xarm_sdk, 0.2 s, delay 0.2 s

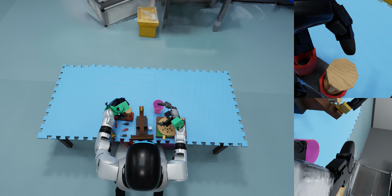R 332 -82 183, 5 99 -12, 89 1 45, 95, tips -4 29 126, -6 139 120, -42 46 51. L 392 108 101, -7 -71 -70, -100 9 1, 70, tips -10 -47 130, -12 -127 126, -46 -48 60. Camera -132 -2 1105, 52 -1 -85, 1 -100 2
right.set_servo_cartesian([332.3, -82.1, 182.9, 104.7, -62.5, 163.9])
right.set_gripper_position(850)
right.move_thumb(-4.2, 28.5, 125.6)
right.move_index(-5.9, 138.6, 120.2)
right.move_middle(-42.2, 46.0, 50.9)
left.set_servo_cartesian([391.8, 108.5, 101.4, 179.3, -45.3, -94.5])
left.set_gripper_position(617)
left.move_thumb(-9.7, -47.1, 130.2)
left.move_index(-11.7, -127.0, 125.7)
left.move_middle(-46.2, -48.0, 60.0)

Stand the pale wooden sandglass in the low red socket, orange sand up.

right.set_servo_cartesian([332.2, -81.9, 182.9, 104.9, -62.5, 163.8])
left.set_servo_cartesian([394.7, 109.4, 106.3, 180.2, -45.2, -94.9])
left.set_gripper_position(591)
left.move_thumb(-9.8, -46.5, 130.2)
left.move_index(-11.9, -127.5, 125.6)
